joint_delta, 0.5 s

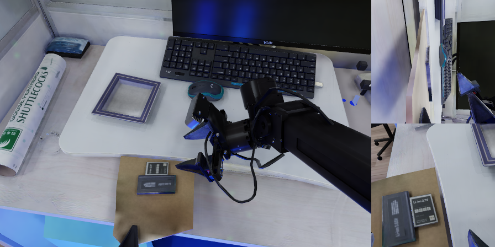R joints 22 118 87 -31 -55 -46, 379 6 75, -7 86 -51, 98 -3 -19, 80. L joints -77 113 20 67 -79 -114, 218 78 19, 99 4 -14, 14 1 99, 4. Camera 86 -42 559, 60 10 -80, 16 -99 0

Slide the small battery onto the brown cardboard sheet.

R397418442468454421501 L500500500500500500496
